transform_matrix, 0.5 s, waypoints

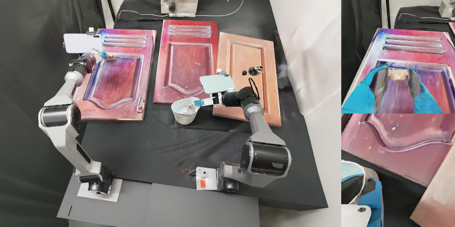R 329 -163 92, 46 42 -78, 34 -90 -28, 7. L 615 321 162, 86 2 -51, 3 -100 1, 24. Camera -160 -35 883, 48 0 -88, -1 -100 -1
right matrix: 0.821 0.339 0.459 0.329 0.138 -0.899 0.416 -0.163 0.554 -0.278 -0.785 0.092; gripper: 0.007
left matrix: 0.510 0.032 0.860 0.615 0.024 -0.999 0.023 0.321 0.860 0.009 -0.510 0.162; gripper: 0.024

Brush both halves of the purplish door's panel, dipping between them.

right matrix: 0.817 0.343 0.464 0.329 0.142 -0.899 0.414 -0.163 0.559 -0.272 -0.783 0.092; gripper: 0.005
left matrix: 0.521 0.026 0.853 0.587 0.023 -1.000 0.016 0.315 0.853 0.011 -0.522 0.153; gripper: 0.000
